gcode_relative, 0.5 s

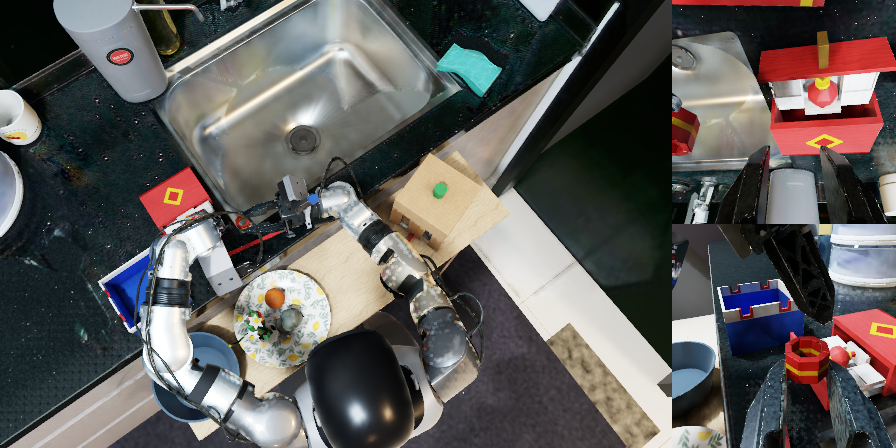R 355 95 91, 7 100 5, 100 -7 -1, 23. L 372 166 105, 45 4 -89, -11 99 -2, 31. Camera 4 45 1070, 29 -10 -95, -33 -95 0

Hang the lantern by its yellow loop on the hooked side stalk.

T1 G91 G1 X0.0 Y0.0 Z0.0 A0.0 B0.0 C0.0 S0.0
T2 G91 G1 X15.3 Y14.4 Z-23.5 A0.6 B0.5 C4.7 S39.5
